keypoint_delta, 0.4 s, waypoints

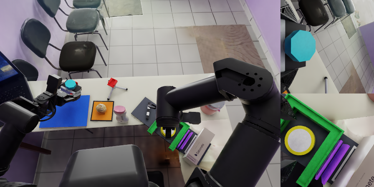R 145 859 231, 13 99 2, -8 3 -100, 83. L -368 807 440, 18 66 73, 90 19 -39, 90. Camera 919, 0 89 45, 100 0 0

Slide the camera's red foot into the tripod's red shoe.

R500500500500501496501500505 L487488504430546445530545448
